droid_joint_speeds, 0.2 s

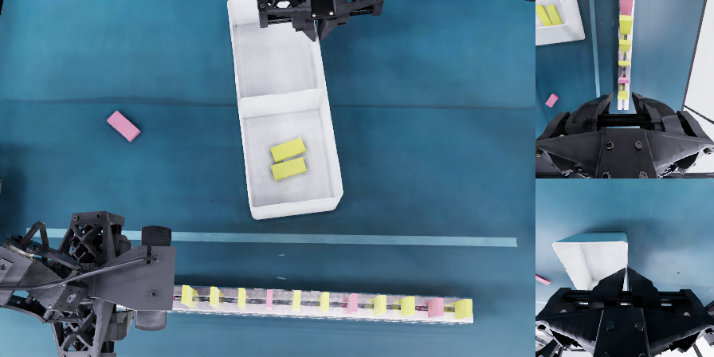R joints -31 32 -10 1 68 52, 246 -49 65, 0 -1 -100, 12 -99 1, 2. L joints -25 -10 43 11 41 -33, -105 169 95, 0 -29 -96, -100 -1 0, 40. Camera -167 6 798, 27 1 -96, 1 -100 -1

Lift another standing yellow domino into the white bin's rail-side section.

[0.00, 0.00, 0.00, 0.00, 0.00, 0.00, 1.00, 0.00, 0.00, 0.00, 0.00, 0.00, 0.00, 0.49]
